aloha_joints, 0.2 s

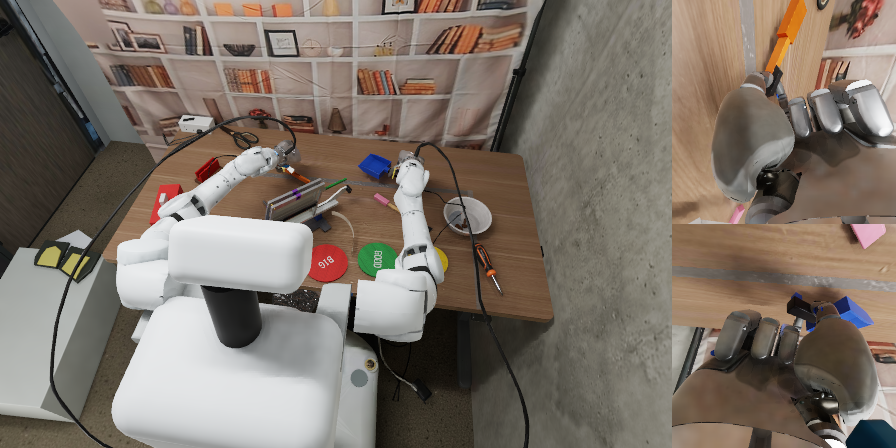R joints -22 -19 -20 -65 -51 -19 27, 762 -251 75, 14 19 -97, -84 54 -2, 18, tips -61 -152 229, -58 -179 229, -31 -148 132, -10 -150 128, 9 -157 121. L joints 4 22 55 -51 87 -16 -12, 772 172 55, 40 54 -74, 86 -50 10, 5, tips -52 163 212, -54 178 214, -28 156 122, -8 158 118, 12 163 109. Camera -287 -155 1106, 61 7 -79, 11 -99 0
[0.075, 0.379, 0.958, -0.884, 1.511, -0.277, -0.204, 0.05, -0.052, 0.163, 0.212, -0.054, 0.178, 0.214, -0.028, 0.156, 0.122, -0.008, 0.158, 0.118, 0.012, 0.163, 0.109, -0.388, -0.332, -0.347, -1.127, -0.886, -0.332, 0.473, 0.19, -0.061, -0.152, 0.229, -0.058, -0.179, 0.229, -0.031, -0.148, 0.132, -0.010, -0.150, 0.128, 0.009, -0.157, 0.121]

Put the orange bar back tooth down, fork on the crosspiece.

[0.075, 0.391, 0.950, -0.905, 1.504, -0.279, -0.213, 0.00, -0.052, 0.163, 0.212, -0.054, 0.177, 0.214, -0.028, 0.156, 0.122, -0.008, 0.158, 0.118, 0.012, 0.163, 0.109, -0.348, -0.282, -0.372, -1.000, -0.853, -0.319, 0.372, 0.00, -0.061, -0.152, 0.229, -0.058, -0.179, 0.229, -0.031, -0.148, 0.132, -0.010, -0.150, 0.128, 0.009, -0.157, 0.121]
